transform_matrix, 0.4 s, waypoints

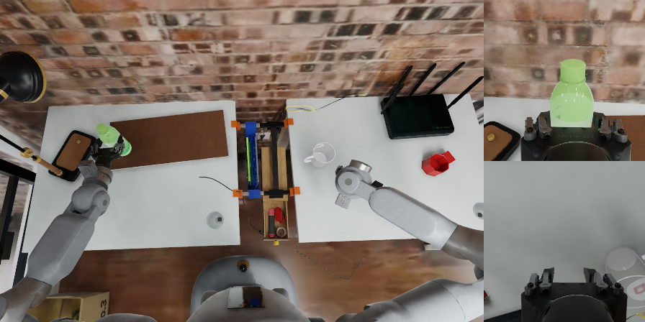R 448 -403 90, 33 -30 -89, 48 87 -11, 50. L 617 469 134, 91 5 -42, 5 -100 0, 66. Camera 168 5 1148, 31 -1 -95, -4 -100 0
right matrix: -0.809 0.484 0.333 0.448 0.397 0.868 -0.298 -0.403 -0.433 -0.109 -0.895 0.090; gripper: 0.050
left matrix: 0.419 0.050 0.907 0.617 0.019 -0.999 0.047 0.469 0.908 -0.003 -0.419 0.134; gripper: 0.066

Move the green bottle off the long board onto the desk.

right matrix: -0.809 0.485 0.333 0.448 0.397 0.868 -0.299 -0.403 -0.433 -0.110 -0.895 0.089
left matrix: 0.418 0.049 0.907 0.617 0.018 -0.999 0.046 0.470 0.908 -0.003 -0.419 0.132; gripper: 0.022
